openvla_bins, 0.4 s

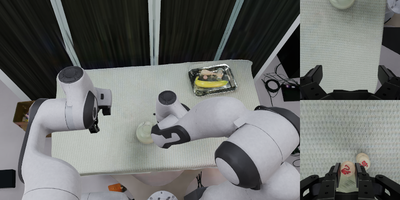R 71 141 1143, 2 46 89, -4 89 -46, 22. L -215 79 920, 2 46 89, 8 88 -46, 85. Camera 1164, -2 -45 -89

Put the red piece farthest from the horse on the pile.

126 139 123 128 128 128 1 128 128 128 128 128 128 255
